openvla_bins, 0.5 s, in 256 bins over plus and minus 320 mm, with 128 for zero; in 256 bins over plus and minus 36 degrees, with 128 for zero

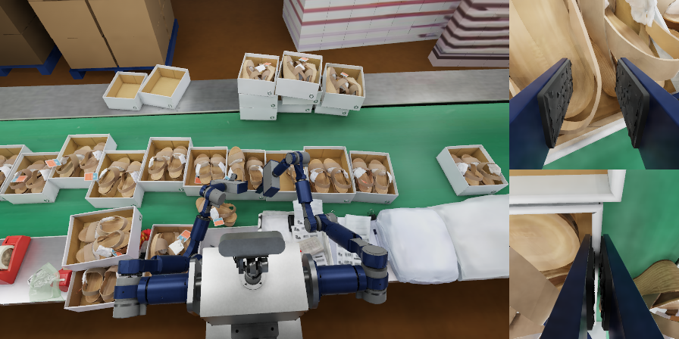R 21 107 1378, -43 50 75, -1 83 -56, 2. L -59 68 1384, 47 -7 88, 88 8 -46, 30. Camera 1300, 1 -56 -83

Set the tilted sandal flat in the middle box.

128 128 128 129 127 127 0 129 128 128 127 128 129 0
